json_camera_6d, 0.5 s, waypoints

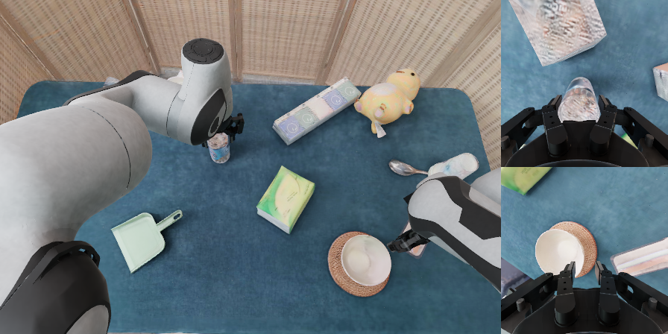R 343 171 721, -23 47 85, 84 -33 42, 32. L -85 -71 832, -2 38 92, 97 -22 11, 59. Camera 838, 1 -37 -93
{"right": {"position": [0.343, 0.171, 0.721], "rotation": [-0.483, -0.814, 0.322, 0.844, -0.335, 0.419], "gripper": 0.032}, "left": {"position": [-0.085, -0.071, 0.832], "rotation": [-0.249, -0.897, 0.366, 0.968, -0.223, 0.112], "gripper": 0.059}}

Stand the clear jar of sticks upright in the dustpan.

{"right": {"position": [0.343, 0.171, 0.721], "rotation": [-0.483, -0.815, 0.319, 0.844, -0.336, 0.418], "gripper": 0.032}, "left": {"position": [-0.085, -0.071, 0.836], "rotation": [-0.251, -0.901, 0.353, 0.968, -0.229, 0.106], "gripper": 0.012}}
